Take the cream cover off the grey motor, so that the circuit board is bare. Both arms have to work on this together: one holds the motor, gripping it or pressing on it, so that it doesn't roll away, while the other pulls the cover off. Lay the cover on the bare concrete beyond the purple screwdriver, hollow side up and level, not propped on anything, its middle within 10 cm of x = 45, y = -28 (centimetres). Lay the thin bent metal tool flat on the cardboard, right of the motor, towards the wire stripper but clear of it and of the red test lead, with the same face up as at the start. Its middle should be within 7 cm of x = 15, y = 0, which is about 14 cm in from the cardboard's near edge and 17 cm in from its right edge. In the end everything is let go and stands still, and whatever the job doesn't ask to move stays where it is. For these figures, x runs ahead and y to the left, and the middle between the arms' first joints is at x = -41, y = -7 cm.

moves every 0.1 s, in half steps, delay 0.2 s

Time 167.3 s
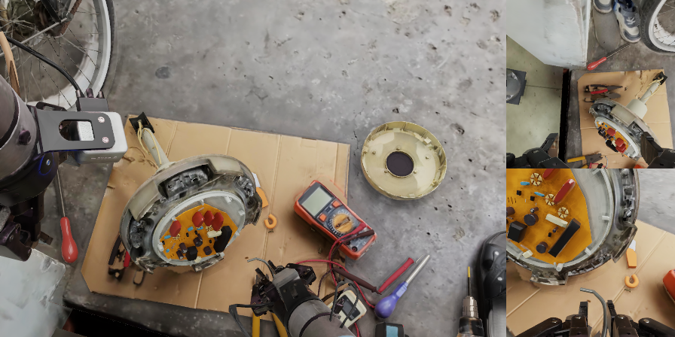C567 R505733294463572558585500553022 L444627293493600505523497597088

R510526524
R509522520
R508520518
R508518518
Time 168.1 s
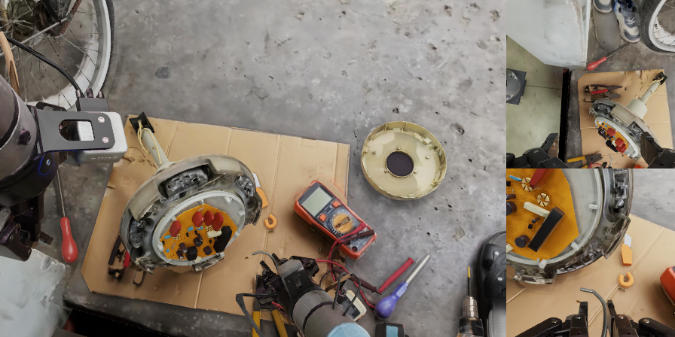C567 R507738298463572558585500553022 L444627293493600505523497597088

R505512513
R505512511
R505510511
R504510509
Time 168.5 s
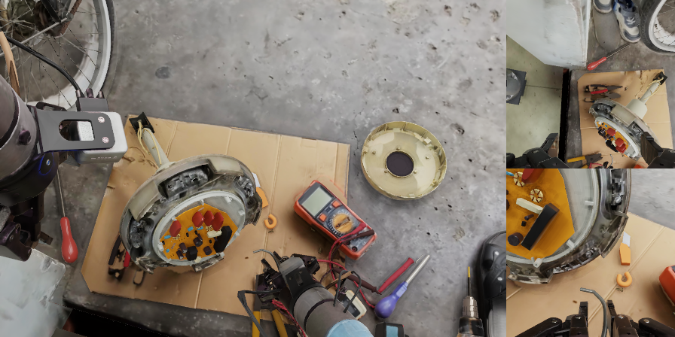C567 R508740300463572558585500553022 L444627293493600505523497597088

R504508509
R504508509
R504508509
R503508507
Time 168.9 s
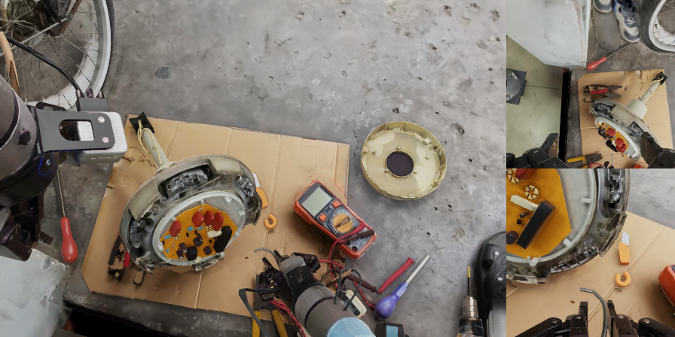C567 R508741301463572558585500553022 L444627293493600505523497597088

R503508507
R503508507
R503508507
R503508507
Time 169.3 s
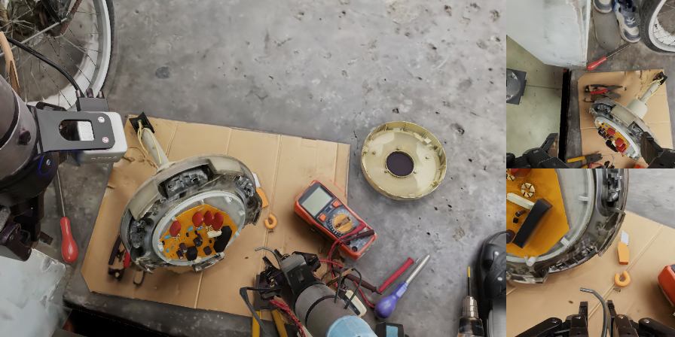C567 R509742301463572558585500553022 L444627293493600505523497597088

R504508509
R503508507
R503506507
R502504506
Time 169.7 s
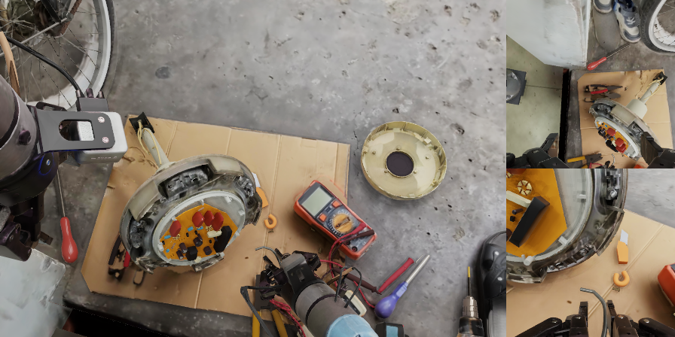C567 R509742302463572558585500553022 L444627293493600505523497597088

R502502504
R502502504
R502502504
hold
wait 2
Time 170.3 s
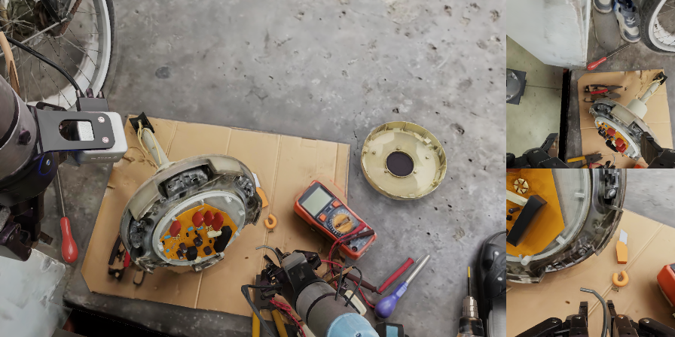C567 R509743302463572558585500553022 L444627293493600505523497597088

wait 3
R498502501
hold
R497504503
R495504504
R495506504
R495506504
R495506504
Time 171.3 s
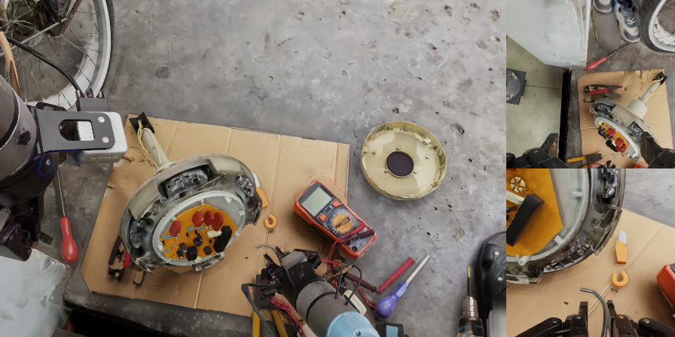C567 R509743303463572559585500553022 L444627293493600505523497597088

R495506504
R495506504
R495506504
R495506504
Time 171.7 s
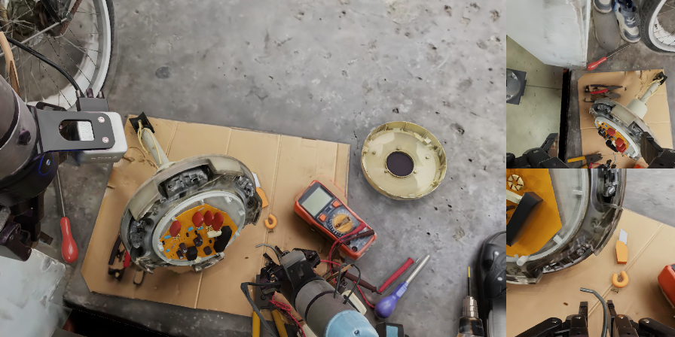C567 R509744304463572559585500553022 L444627293493600505523497597088

R493506505
R493504505
R493504505
R496504506
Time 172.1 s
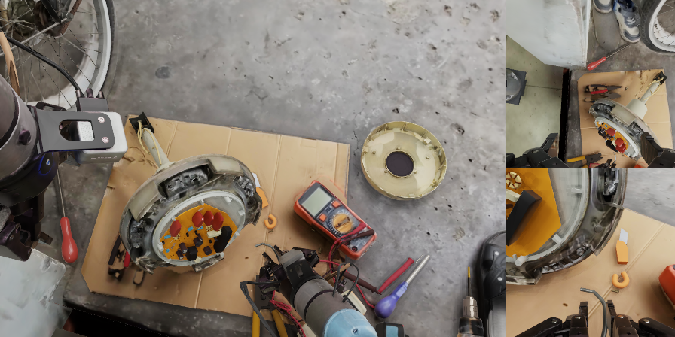C567 R509745304463572559585500553022 L444627293493600505523497597088

R496506506
R496506506
R495506504
R495506504
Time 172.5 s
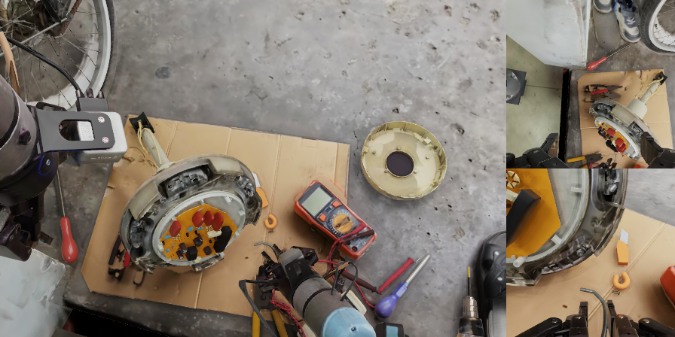C567 R508745305463572559585500553022 L444627293493600505523497597088

R495506504501502502490
R495506504
R493506505
R493506505
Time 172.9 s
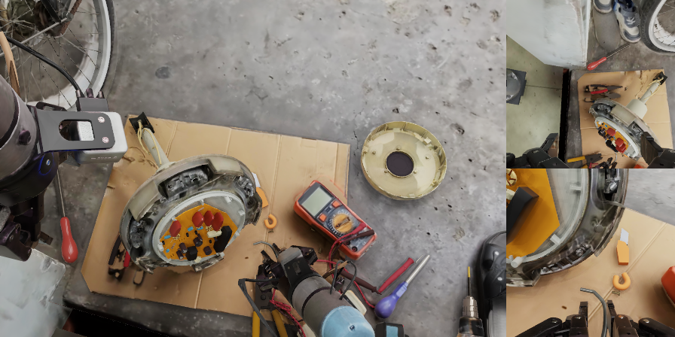C567 R508746305463572559585500553022 L444627293493600505523497597088

R493506505
R495506504
R495506504
R495506504
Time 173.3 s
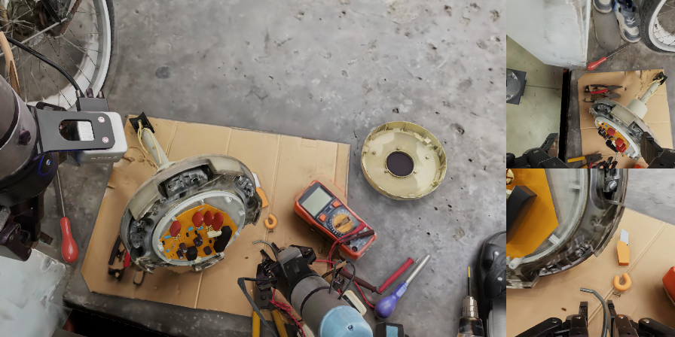C567 R507747306463572559585501552022 L444627293493600505523497597088

R495506504
R495506504
R496506506
R496506506
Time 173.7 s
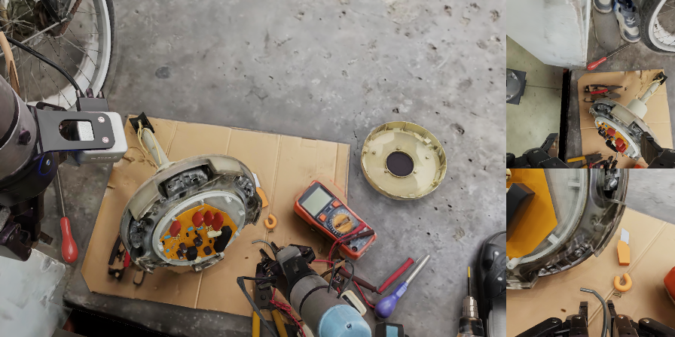C567 R507747307463572559585501552022 L444627293493600505523497597088

R495506504
R495506504
R495506504
R495506504
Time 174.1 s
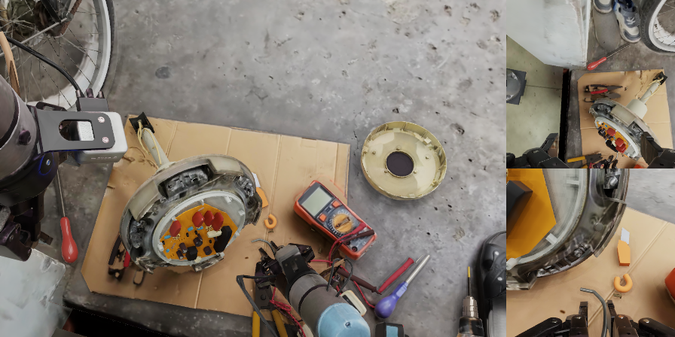C567 R507748307463572559585501552022 L444627293493600505523497597088

R495506504
R495506504
R495506504502500499490
R495506504
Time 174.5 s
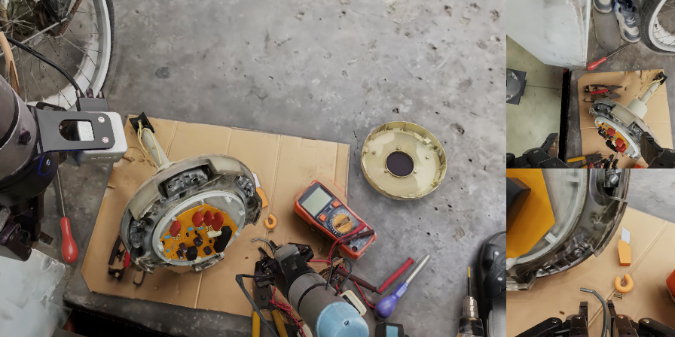C567 R506749308463572559585501552022 L444627293493600505523497597088

R497506503
R497506503
R497506503
R497506503
